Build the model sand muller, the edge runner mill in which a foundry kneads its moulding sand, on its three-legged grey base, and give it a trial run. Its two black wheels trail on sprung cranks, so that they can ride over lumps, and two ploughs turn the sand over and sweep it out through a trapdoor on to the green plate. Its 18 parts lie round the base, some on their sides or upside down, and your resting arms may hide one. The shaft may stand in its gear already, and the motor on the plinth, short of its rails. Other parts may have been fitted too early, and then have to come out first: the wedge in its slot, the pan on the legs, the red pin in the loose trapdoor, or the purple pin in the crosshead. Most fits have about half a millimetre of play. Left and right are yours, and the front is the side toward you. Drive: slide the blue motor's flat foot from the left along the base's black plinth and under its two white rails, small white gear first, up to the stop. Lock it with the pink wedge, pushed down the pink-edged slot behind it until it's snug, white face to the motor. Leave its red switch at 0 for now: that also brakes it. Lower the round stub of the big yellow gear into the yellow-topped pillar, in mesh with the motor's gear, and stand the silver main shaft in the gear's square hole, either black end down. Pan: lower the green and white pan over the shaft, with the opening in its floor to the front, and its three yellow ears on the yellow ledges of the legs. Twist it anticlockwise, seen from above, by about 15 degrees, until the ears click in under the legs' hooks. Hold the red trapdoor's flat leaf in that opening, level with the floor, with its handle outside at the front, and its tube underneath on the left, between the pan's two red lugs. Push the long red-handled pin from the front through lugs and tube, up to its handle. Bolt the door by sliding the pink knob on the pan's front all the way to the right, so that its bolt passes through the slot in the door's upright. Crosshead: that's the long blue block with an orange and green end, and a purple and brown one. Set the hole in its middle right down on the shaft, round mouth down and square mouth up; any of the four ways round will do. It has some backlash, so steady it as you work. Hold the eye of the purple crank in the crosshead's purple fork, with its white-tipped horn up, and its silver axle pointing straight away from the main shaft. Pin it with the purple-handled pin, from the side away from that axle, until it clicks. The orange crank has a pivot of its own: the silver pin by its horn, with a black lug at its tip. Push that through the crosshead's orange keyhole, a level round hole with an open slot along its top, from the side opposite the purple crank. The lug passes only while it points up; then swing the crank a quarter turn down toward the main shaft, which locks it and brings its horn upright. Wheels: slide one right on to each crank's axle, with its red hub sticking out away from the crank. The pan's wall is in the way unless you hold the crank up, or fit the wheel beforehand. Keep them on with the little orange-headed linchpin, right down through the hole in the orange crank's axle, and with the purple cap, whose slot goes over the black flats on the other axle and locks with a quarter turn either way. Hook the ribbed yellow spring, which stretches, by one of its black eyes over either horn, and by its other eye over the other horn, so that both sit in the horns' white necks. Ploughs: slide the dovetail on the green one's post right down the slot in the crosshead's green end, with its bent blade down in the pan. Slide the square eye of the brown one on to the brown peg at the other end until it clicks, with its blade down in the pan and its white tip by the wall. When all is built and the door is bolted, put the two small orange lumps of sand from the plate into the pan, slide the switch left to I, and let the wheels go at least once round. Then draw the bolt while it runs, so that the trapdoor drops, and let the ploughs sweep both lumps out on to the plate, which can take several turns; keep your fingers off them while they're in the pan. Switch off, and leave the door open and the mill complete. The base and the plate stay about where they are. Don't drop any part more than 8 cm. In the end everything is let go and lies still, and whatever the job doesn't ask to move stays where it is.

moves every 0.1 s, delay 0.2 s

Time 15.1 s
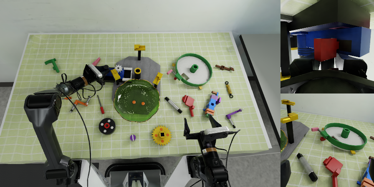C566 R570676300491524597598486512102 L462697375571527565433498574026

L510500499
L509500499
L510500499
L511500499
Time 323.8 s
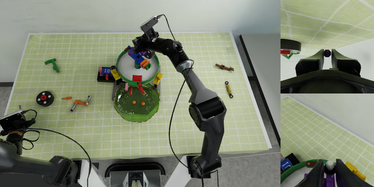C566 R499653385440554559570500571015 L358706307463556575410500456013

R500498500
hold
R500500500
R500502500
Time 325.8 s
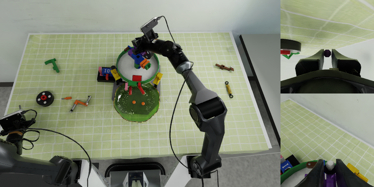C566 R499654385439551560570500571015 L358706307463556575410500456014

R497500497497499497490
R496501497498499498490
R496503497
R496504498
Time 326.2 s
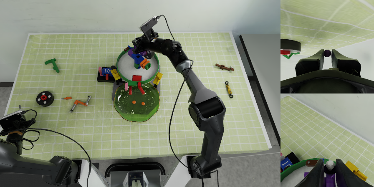C566 R499654385440555559570500572015 L358706307463556575410500456014

R497506498
R497509498
R497511499
R497512499
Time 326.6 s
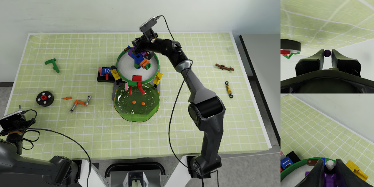C566 R499654385440555558570500572015 L358706307463556575410500456014

R497514499
R500500500
R500500500500500500490
hold
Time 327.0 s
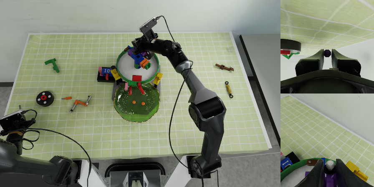C566 R499654385440554559569499572015 L358706307463556575410500456014

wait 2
R498500500
R497498500499500500490
R496498499
R496500499
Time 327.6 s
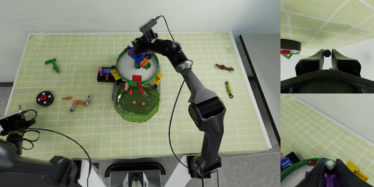C566 R499654385440554559570500572015 L358706307463556575410500456014

R496502498
R496503498
R496506499
R497509499
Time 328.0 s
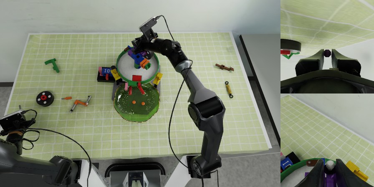C566 R499654385440555559570500571015 L358706307463556575410500456014

R497511499
R497514499
R500500500500500500490
hold
hold
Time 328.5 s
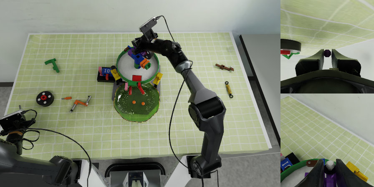C566 R498654385440554559570499572015 L358706307463556575410500456014

R500502500
hold
R499499500
R499495500
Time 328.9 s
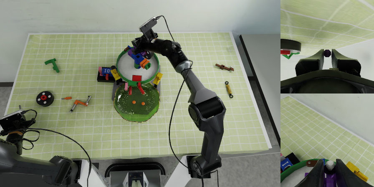C566 R498654385440554559570499572015 L358706307463556575410500456014

R499493500499499500490
R499490500499499499490
R500491500
R501493500
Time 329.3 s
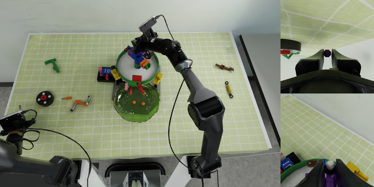C566 R498654385440555558569500572015 L358706307463556575410500456014

R501496500
R501497500
R501497500
R501497501
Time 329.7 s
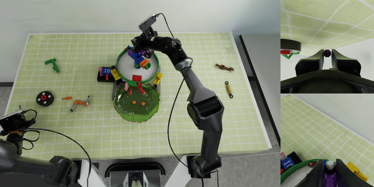C566 R498652385440556557569500572015 L358706307463556575410500456014

R500497501
R500497500
R500497500
R500498500
R500498500
R501498500
R501498500
hold
hold
R499500499500500501490
R499501498500499502490
R499501498
R499501498
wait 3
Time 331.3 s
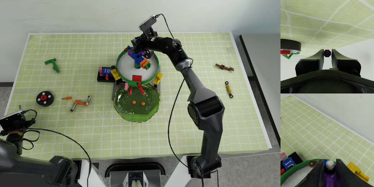C566 R498653385439555557569501573015 L358706307463556575410500456014

R499501500
R499503500
R499505500
R500506500
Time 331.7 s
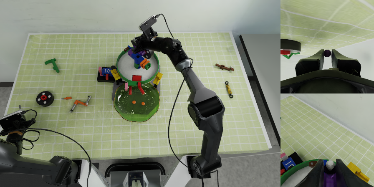C566 R498653385439555557568501573015 L358706307463556575410500456014

R500507500
R499508500
R499509500
R499510500
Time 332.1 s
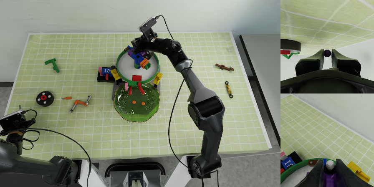C566 R498655385439555557568501573015 L358706307463556575410500456014

R499507499
R499507499
R499508499
R499506500
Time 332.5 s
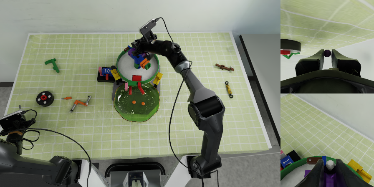C566 R498657385439555557569501573015 L358706307463556575410500456014

R499507500
R499508500
R499508499
R499506499
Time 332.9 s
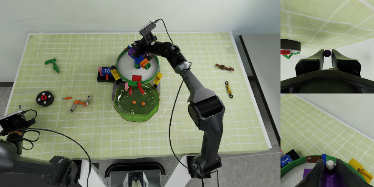C566 R498659385439555557569501573015 L358706307463556575410500456014

R499503499
hold
hold
hold
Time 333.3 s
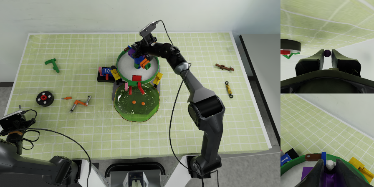C566 R498661385439555557569501573015 L358706307463556575410500456014

R499502499
R498502499500500499490
R498501499
R498500499
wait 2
L504496514498505505490
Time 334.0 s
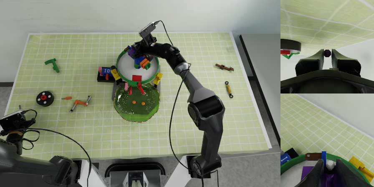C566 R498661385439555557569500573015 L358706307463556575410500456014

L509491528497509510490
L508491528497509510490
L508487531497510512490
L510486533497510513490
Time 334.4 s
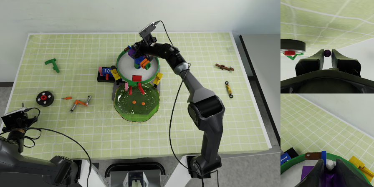C566 R498661385439555557569500573015 L361705312466556576408495462014

L511486533498510512490
L514485533499510512490
L517484534499510512490
L519483535499510512490
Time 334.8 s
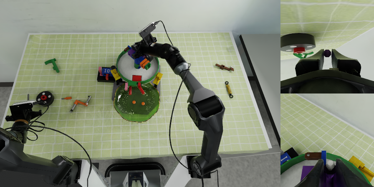C566 R498661385439555557569500573015 L366702322469555578405482474014

L521483534500510512490
L524482533500510511490
L526482532500510511490
L517486523500507508490
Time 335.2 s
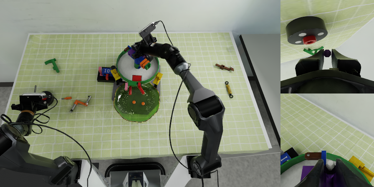C566 R498661385439555557569500573015 L373698332473552581405470487014

L519486522501507508490
L524485523501508508490
L530483527502509508490
L521486521502507506490
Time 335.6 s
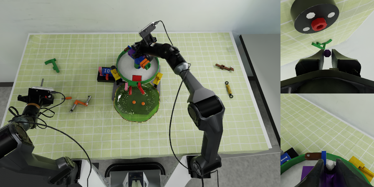C566 R498661385439555557569500573015 L381694340477551583408462497014

L522485520502506506490
L527485520502507506490
L534483522502509507490
L524485517502507505490
